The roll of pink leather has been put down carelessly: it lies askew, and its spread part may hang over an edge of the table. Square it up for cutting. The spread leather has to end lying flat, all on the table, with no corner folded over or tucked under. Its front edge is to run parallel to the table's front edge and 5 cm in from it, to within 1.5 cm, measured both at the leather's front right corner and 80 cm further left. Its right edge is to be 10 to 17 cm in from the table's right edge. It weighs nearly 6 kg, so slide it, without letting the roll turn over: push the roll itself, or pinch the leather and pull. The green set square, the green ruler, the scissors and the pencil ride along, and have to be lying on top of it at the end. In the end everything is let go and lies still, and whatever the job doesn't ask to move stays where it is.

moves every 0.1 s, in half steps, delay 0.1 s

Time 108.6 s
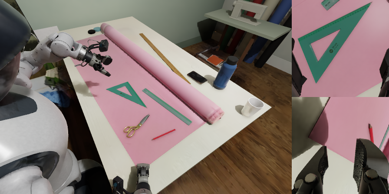C548 R495681301496558581505419558030e478584203 L452624412575565511508508401093e335616417

R505506497511498503500 L520522441506516506490e532502511
R509506495511498503500 L522526428507520507493e541504513
R506506494507500503500 L515516451505514504500
R504506495508500502500 L516516450505514504490
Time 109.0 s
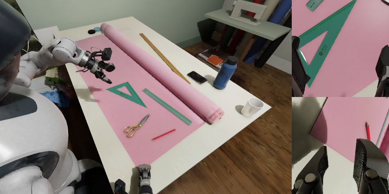C548 R497681301494552585505415552030e478588202 L455628401573568506497512401084e341617419

R502506496510498501500 L518522442506516506490
R504508495508498502500 L522526428506520506493e551504511
R505506497507498503500 L514518449503514505500e531490509
R504506500507498503500 L513518452506512506490
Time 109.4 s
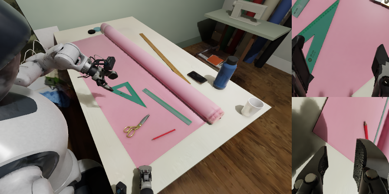C548 R497682300492547588505412548030e478591201 L458632391571570501487515402074e349620420

R504504500508500502500 L518524442506516506490
R503504501508500502500 L522530428506520506493
R502506499 L515520451505514504500e537486508
R502504499504498500500 L515520451503514505490e537478508
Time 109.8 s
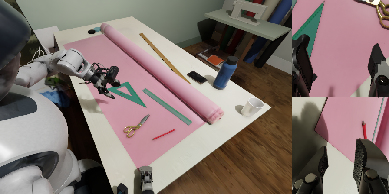C548 R498683300491543590506410543030e477595199 L462637379568573496475518405065e359622421

R500502500504498500500 L516526450507514507490
R501504502506500501500 L520532434507518507493
R501502502 L515522451505514504500
L513522452506514506490e543478502
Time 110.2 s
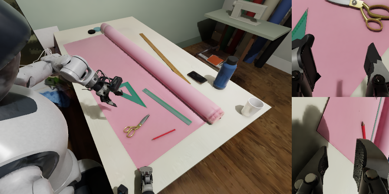C548 R498684300490540591506409541030e477598199 L465642369564576492465520409055e369620421

L516528446507516507490e554472500
L520534436507518507493
L515524456505512504500
L512526455505514504500
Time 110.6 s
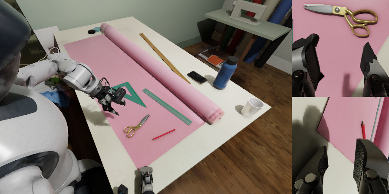C548 R498684300490540591506409540030e477598199 L468648358560579489455522414046e379618420

L517532447506516506500e554478488
L518540437505518509500e565472484
L515526460506512506500
L513528457506514506500
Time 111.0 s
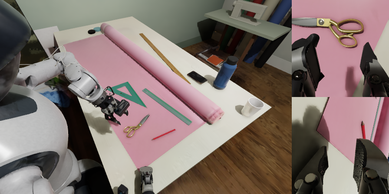C548 R498684300490540591507409540030e477598199 L471654348555582486445523419046e389616417

L515534448507516507500
L517542440507518507500e559484471
L513530459505512504500e542474481
L513532464508512505500
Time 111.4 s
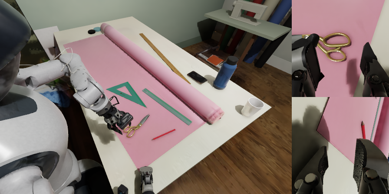C548 R498684300490540591506409540030e477598199 L474661338550585483436523427046e398615412

L517542455507516507500
L518550445507520507500
L512536462505512504500
L508540467502506503500e528498476
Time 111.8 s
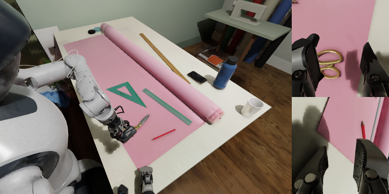C548 R498684300490540591506409540030e477598199 L477668330545588482428524435046e407615407

L511544468e526500474
L510544470
L509536476
L505530478501502502500
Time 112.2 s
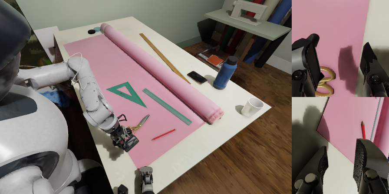C548 R498684300490540591506409540030e477598199 L479676324544588482426524437046e411615402

L503518486
L504516491
L503518493
L500518493
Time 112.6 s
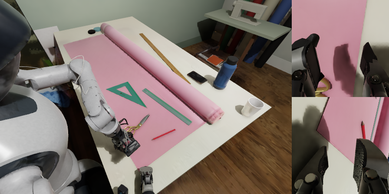C548 R498684300490540591506409540030e477598199 L480680321543588482426523437046e413617399

L500514493
L500514493
L501514494
L501514494
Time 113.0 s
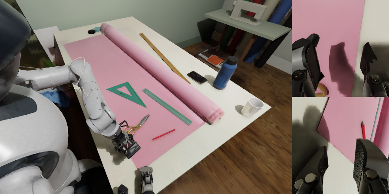C548 R498684300490540591506409540030e477598199 L481683320543588482426523437046e414619398

L501510494
L500506496
hold
hold
